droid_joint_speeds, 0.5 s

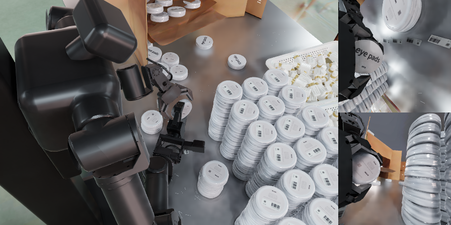R joints -10 -33 73 -101 -106 -20 25, 319 76 118, 62 78 13, 17 3 -99, 90. L joints 16 18 -27 -139 121 -43 69, 314 68 110, 41 -50 -77, 91 27 31, 106. Camera 16 -551 1016, 22 56 -80, 93 -35 1

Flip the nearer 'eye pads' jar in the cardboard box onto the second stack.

[0.01, -0.20, -0.05, -0.34, -0.01, -0.02, -0.15, 0.50, 0.03, 0.15, 0.17, -0.36, -0.04, -0.14, 0.34, 0.00]
